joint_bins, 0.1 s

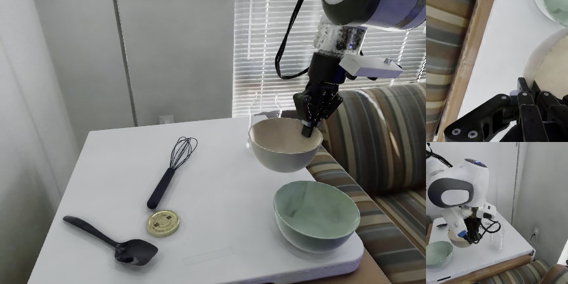R joints -19 30 10 -119 13 149 -8, 588 -60 139, 4 19 -98, 25 95 20, 6. Camera 321 471 447, 63 -58 -51, -69 -73 -2

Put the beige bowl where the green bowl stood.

127 132 128 130 128 130 126 1
